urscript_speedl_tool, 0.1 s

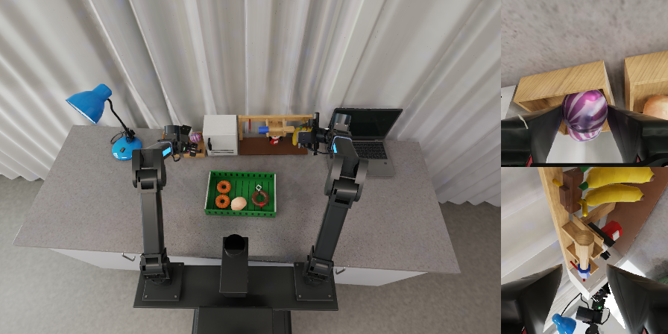R 217 879 685, -58 55 60, 2 74 -67, 48. L -293 1052 718, 15 83 54, -96 0 27, 48. Camera 1094, 0 86 50, 100 0 0

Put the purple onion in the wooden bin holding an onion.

speedl(in_tool([0.000, 0.000, 0.000, 0.00, 0.00, 0.00]), a=5) # right
rq_move(108) # right
speedl(in_tool([0.007, -0.003, 0.011, 0.00, 0.00, 0.00]), a=5) # left
rq_move(238) # left
